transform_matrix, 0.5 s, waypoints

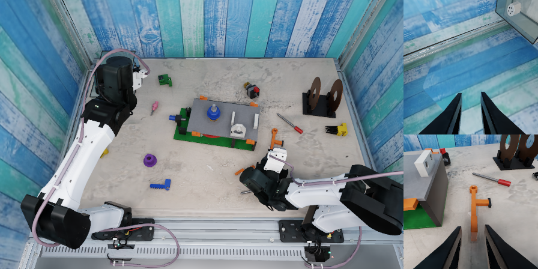R 236 -193 65, 90 -22 -38, -24 -97 0, 27. L 363 336 360, 78 57 -26, -38 11 -92, 21. Camera -177 29 949, 49 2 -87, 2 -100 -2
right matrix: 0.368 -0.242 0.898 0.236 -0.094 -0.970 -0.223 -0.193 0.925 -0.002 -0.380 0.065; gripper: 0.027
left matrix: 0.494 -0.383 0.781 0.363 -0.816 0.107 0.568 0.336 -0.301 -0.917 -0.260 0.360; gripper: 0.021

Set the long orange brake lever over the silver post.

right matrix: 0.340 -0.238 0.910 0.247 -0.127 -0.970 -0.206 -0.191 0.932 -0.046 -0.360 0.058; gripper: 0.026
left matrix: 0.495 -0.382 0.780 0.363 -0.816 0.106 0.569 0.336 -0.300 -0.918 -0.259 0.359; gripper: 0.022
